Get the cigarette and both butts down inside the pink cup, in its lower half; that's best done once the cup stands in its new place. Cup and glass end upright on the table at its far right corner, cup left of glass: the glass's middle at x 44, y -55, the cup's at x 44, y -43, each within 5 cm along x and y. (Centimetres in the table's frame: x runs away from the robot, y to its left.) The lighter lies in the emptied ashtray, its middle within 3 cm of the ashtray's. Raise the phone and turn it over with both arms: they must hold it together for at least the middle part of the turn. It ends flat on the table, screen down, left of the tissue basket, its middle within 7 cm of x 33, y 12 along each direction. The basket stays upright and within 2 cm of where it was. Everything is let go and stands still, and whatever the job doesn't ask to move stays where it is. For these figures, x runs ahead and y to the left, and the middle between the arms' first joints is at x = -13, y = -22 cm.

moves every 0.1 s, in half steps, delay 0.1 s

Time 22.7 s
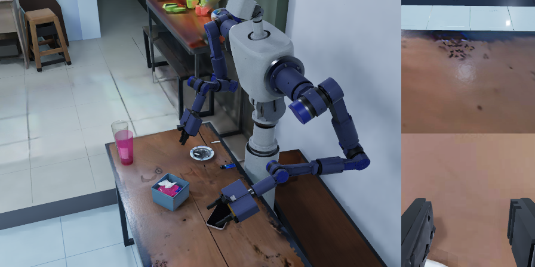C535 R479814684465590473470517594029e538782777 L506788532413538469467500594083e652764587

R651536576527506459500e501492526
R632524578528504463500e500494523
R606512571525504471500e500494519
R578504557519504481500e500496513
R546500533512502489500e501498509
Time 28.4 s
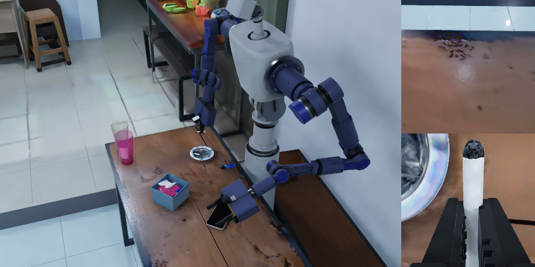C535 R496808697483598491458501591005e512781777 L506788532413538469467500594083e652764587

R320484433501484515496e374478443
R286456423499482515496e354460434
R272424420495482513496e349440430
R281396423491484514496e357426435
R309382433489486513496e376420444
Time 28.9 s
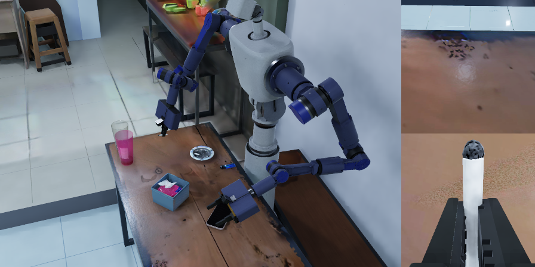C535 R446798680474596487444496583005e482772764 L506788532413538469467500594083e652764587

R357392448488490509496e407430457
R414426468492494506496e446454473
R468470489e481482489
R494494498
hold
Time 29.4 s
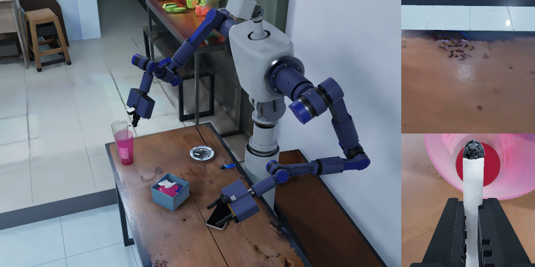C535 R420779670469593479439497579005e463759755 L506788532413538469467500594083e652764587

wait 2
R472506488497498501496e496496501
R423518473492494504496e487488502
R411518475492494506496e485486505
R455508490e492492504
R490500499
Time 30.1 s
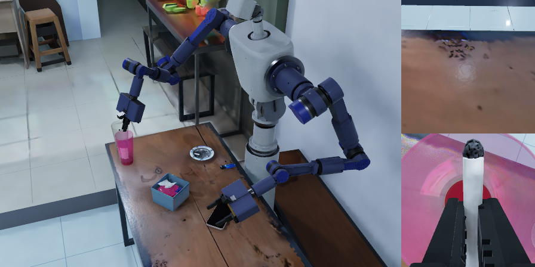C535 R408783666468591474436499577005e462758756 L506788532413538469467500594083e652764587

hold
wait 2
R499512497
R498522495
R498524495
R500528494
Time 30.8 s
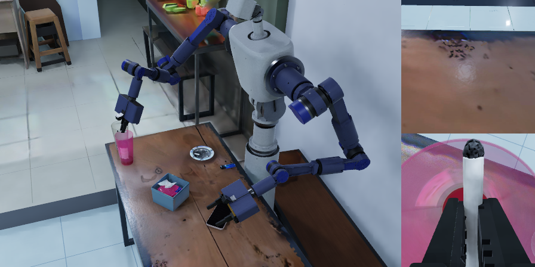C535 R407785665467591474436499577005e462758756 L506788532413538469467500594083e652764587

R499528496
R499528497
R500528500
R502528501
R502528501
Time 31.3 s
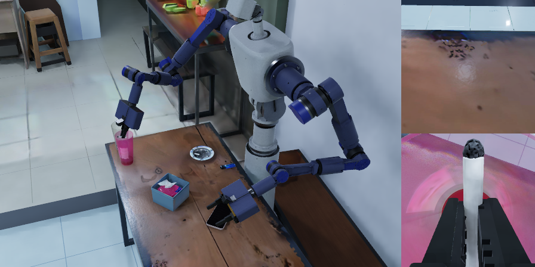C535 R407792664467591474436499577005e464760756 L506788532413538469467500594083e652764587

R500528500
R500528500
R500528500
R500516500500500500516
R502506501500500500516
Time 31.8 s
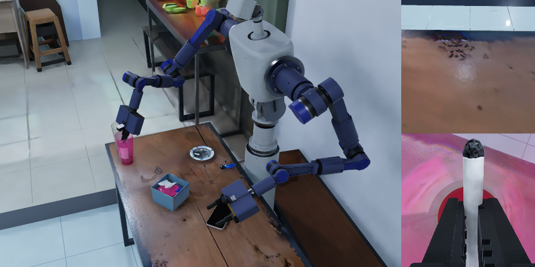C535 R407798664467591474436499577007e467762757 L506788532413538469467500594083e652764587

R500502500500500500509
hold
R500472500
R500446500
R498416499
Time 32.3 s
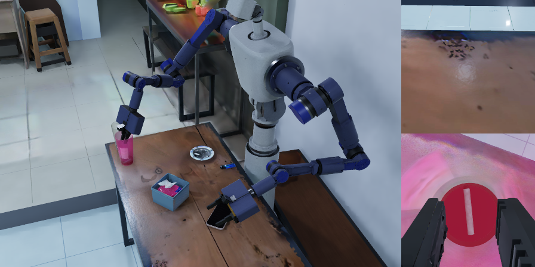C535 R407796665468591474436499577019e466761757 L506788532413538469467500594083e652764587

R500396500
R499386497504486501500
R499386497508470503500
R498432499504480501500
R498480499
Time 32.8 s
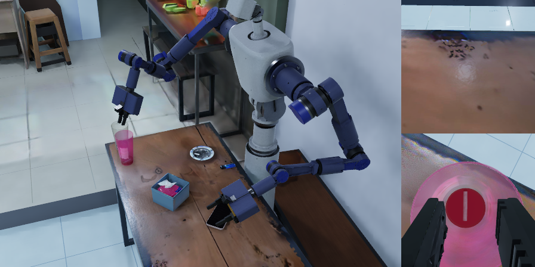C535 R407770664470591473427496569019e456751753 L506788532413538469467500594083e652764587

hold
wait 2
R508506496502496501500e501502503
R529518485507480505500e501502503
R557534471513462507500e504502501
R585548462519446507500e504502499
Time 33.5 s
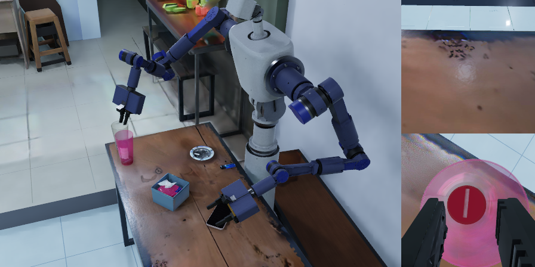C535 R411772663472592473420492560019e455750753 L506788532413538469467500594083e652764587

R611564461523430508500e502500501
R633576466525418509500e503500503
R651586481527412507500e503500503
R659592499528406506500e501500503
R664596517528404504500e501498503
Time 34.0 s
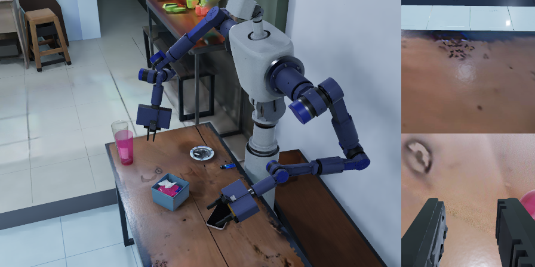C535 R445792656483596479403481488019e456750753 L506788532413538469467500594083e652764587

R659594537527406501500e499496502
R650588555525410500500e497496503
R636578567522418497500e497496503
R615566570521428495500e497496503
R591554568517440495500e497496501
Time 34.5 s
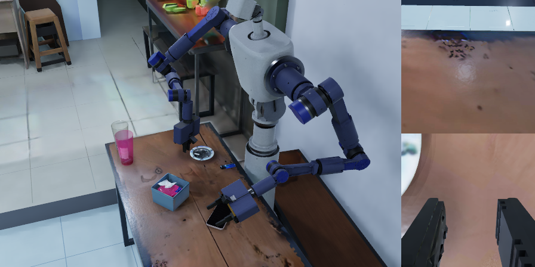C535 R483814669497600494445493417019e455749754 L506788532413538469467500594083e652764587

R566538555512456496500e497496501
R537522534507474498500e498498499
R513508511503490499500e498498499
hold
hold
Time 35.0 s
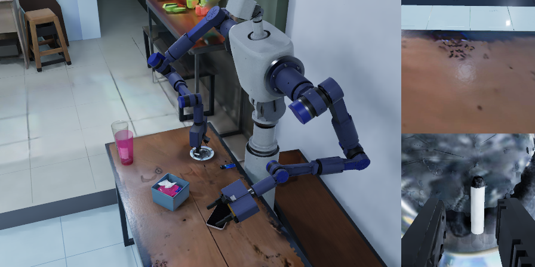C535 R495821679500600501470501404019e455749755 L506788532413538469467500594083e652764587

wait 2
R501502498
R501506498
R501506498
R501508498499498502500
R501508498
R501508498
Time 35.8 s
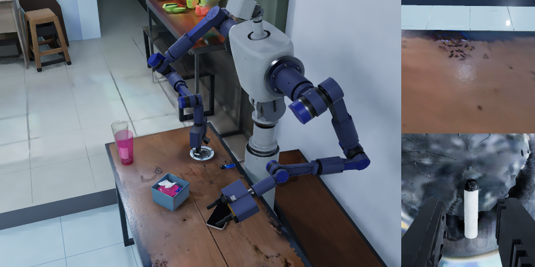C535 R495822678500600500471500404019e455749754 L506788532413538469467500594083e652764587

R499508497
R501508498
R500508500
R500508500
R500506500
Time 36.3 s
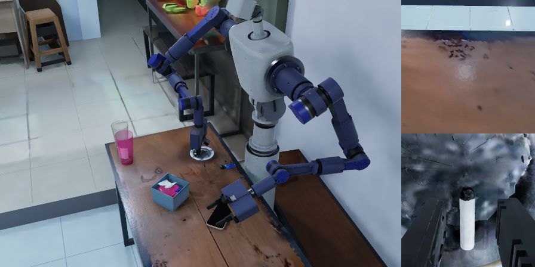C535 R495824677499600500472500404019e456749754 L506788532413538469467500594083e652764587

R500506500
R500508500
R500506500
R500506500
R500508500
